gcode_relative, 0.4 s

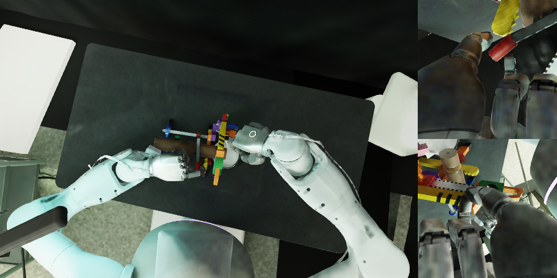R 394 -75 294, -30 11 -95, -73 -67 16, 0, tips -41 -93 190, -40 -96 191, -27 -79 96, -7 -82 91, 12 -87 82. L 323 42 175, 23 -66 -72, 28 -66 70, 31, tips -51 75 195, -50 114 195, -26 78 96, -7 82 92, 11 86 82. Camera 381 10 1287, 4 1 -100, 16 -99 0

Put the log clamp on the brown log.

T1 G91 G1 X-3.3 Y12.2 Z16.2 A-1.7 B6.2 C1.0 S0.0
T2 G91 G1 X0.1 Y0.3 Z0.2 A0.0 B-0.1 C-0.3 S0.0
T2 M100 (thumb) 4.3 8.4 -3.2
T2 M100 (index) 2.6 -7.5 -2.6
